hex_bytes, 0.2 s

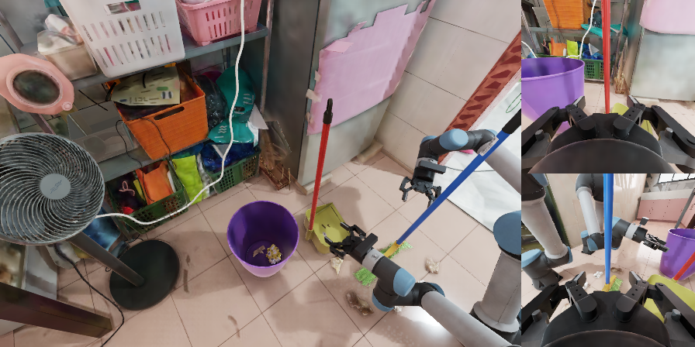R 623 869 530, -37 37 -85, -91 0 40, 85. L 280 915 433, -58 27 77, 78 -6 62, 85. Camera 1205, -1 78 63, 100 1 0

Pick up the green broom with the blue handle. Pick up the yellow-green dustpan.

done
